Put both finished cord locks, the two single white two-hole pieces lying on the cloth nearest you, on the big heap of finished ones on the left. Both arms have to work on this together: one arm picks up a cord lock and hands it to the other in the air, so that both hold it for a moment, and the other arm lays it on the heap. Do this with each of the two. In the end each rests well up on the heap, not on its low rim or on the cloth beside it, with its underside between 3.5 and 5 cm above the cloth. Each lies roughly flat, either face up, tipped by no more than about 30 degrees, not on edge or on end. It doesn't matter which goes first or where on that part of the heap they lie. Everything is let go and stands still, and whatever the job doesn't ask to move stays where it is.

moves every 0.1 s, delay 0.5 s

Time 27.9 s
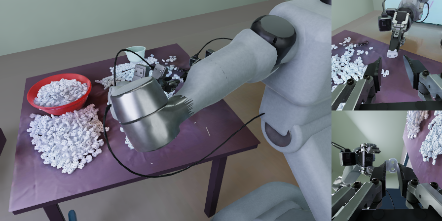C539 R515648484421503438500600505019e650596532 L510644476552535578583501444032e493575341

R498496502
R498496502
R498496502
R499497502
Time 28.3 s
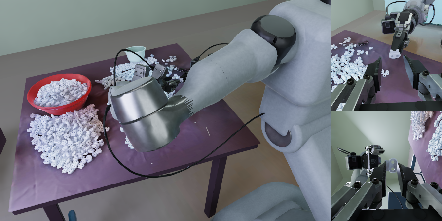C539 R515647482420500440501600499019e651597531 L510644476552535578583501444032e493575341

R499498501
hold
hold
hold
hold
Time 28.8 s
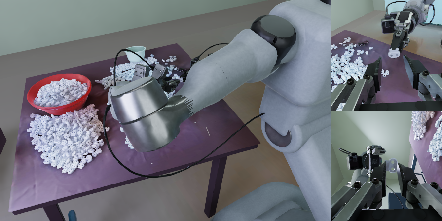C539 R514646482420500440500600499019e651597531 L510644476552535578583501444032e493575341

L503502503
L506503506
L511505510
L513507513
L512507511
L509506507
L505504504
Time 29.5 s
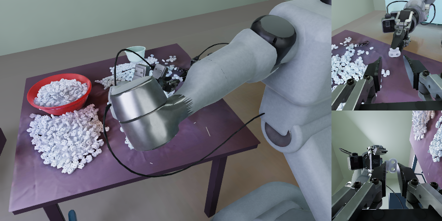C539 R514646482420500440500600499019e651597531 L511644478552535578583501444032e491574343

L504503502
L502502501500500499494
L502501500500500499494
L501501499499500500488
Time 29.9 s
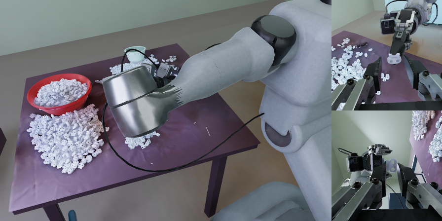C539 R514646482420500440500600500019e651597531 L514646482552535578583501444032e488572348

L500501499499500500488
L500500500500500500488
L500499500501500500488
L500500500500500500494
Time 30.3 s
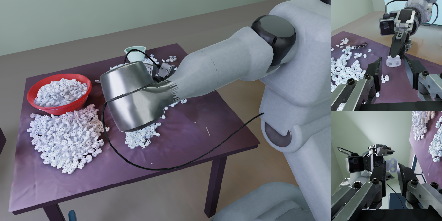C539 R514646482420500440500600500019e651597531 L516647483552534578583501444028e486571349

L500500500500500500494
L500500500500500500494
L500500499500500500504
hold
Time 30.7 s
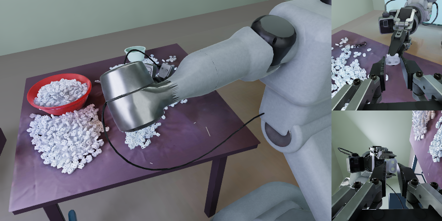C539 R514646483420500441500600500019e651597531 L515647483552534578583500444021e486571349

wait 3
R500501500500500500517
R500501500500500500517
R500500500500500500513
hold
hold
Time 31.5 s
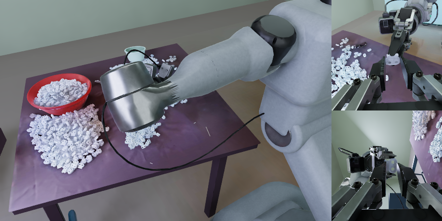C539 R514646482420500440500600500019e651597531 L515647483552534578583500444021e486571349

hold
hold
R503500502 L497498496
R505500504 L494496491
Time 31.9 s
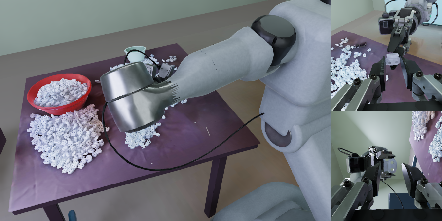C539 R514646482420500441500600500034e651597531 L515647483552534578583500444021e487572349

R512500510 L482492480499500502500
R517500514 L472490472498500503500
R518501515 L458494476493500509500
R516500512 L451501481488501515500
R511500508e505489503 L440503484485502521500
R507500506e501489503 L434507483481503524500
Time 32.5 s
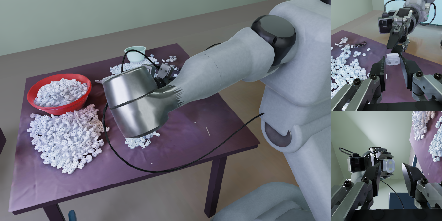C539 R516646484420499440500600499034e653597532 L514646478553536576582500443021e490573345

R504501502 L432507484480503524500
L433507485481504524500
L433509484480504524500
Re496492502 L434508484480504524500
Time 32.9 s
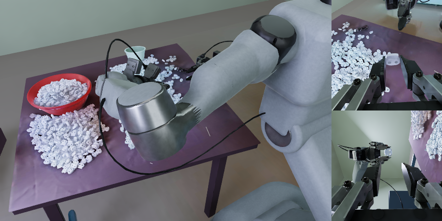C539 R522646489420499441500600499034e657595532 L495648467546558567580505440021e495576339

Re494491503 L435509483480504524500
L436510482479504523500
L437511482479504523500
L436512482479504523500
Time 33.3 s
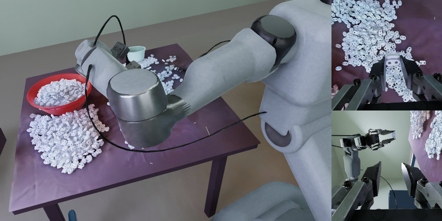C539 R523646489420500440500600499034e657592533 L468653459523588542573513433021e489573346

L443514480480503521500
Re493491502 L447514481481503519500
Re493491503 L454519482485502515500
L458525484488502511500
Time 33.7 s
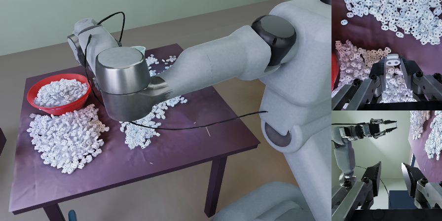C539 R523646489420500440500600500034e656591533 L440656452490599513563517424021e481568358

L469527485493501506500
L479526489497500502500
L488519492
L492513494
